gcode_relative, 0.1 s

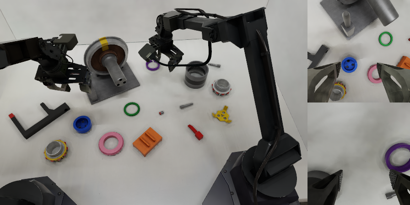R 497 -133 68, 0 2 -100, 85 52 1, 68. L 325 170 179, 18 -17 -97, -32 -94 11, 68. Camera -119 -3 715, 56 -8 -83, -15 -99 -1

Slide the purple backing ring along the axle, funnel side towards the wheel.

T1 G91 G1 X2.7 Y1.6 Z-0.1 A0.8 B-0.4 C-4.0 S67.6
